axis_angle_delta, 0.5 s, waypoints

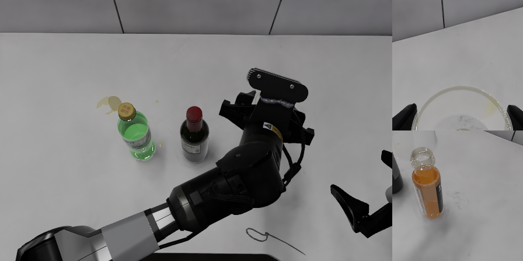R 238 -255 282, 70 45 -55, 54 -84 0, 99. L 357 -110 289, 72 -24 -65, -33 -95 -1, 58. Camera 92 10 858, 35 1 -94, 2 -100 0

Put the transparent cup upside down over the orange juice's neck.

right position: 0.0 0.0 0.0; rotation: -0.62 0.58 0.53 0.1; gripper: 9.9
left position: 0.7 -0.5 -7.3; rotation: -0.94 0.15 -0.32 1.2; gripper: 5.6
